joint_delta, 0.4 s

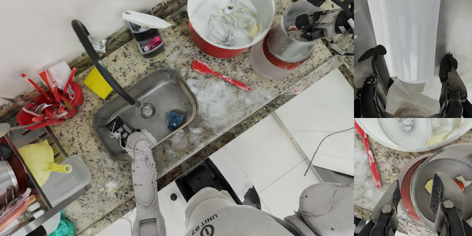R joints -43 14 55 -86 19 -28 63, 404 -546 398, 54 26 -80, 30 -95 -11, 40. L joints 64 -96 -63 -73 104 35 -79, 460 146 38, 33 30 -89, 17 -95 -26, 65. Camera 355 -72 937, 5 -3 -100, -56 -83 0

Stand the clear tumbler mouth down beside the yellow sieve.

R501495536398464579504501 L499486480516506491494460
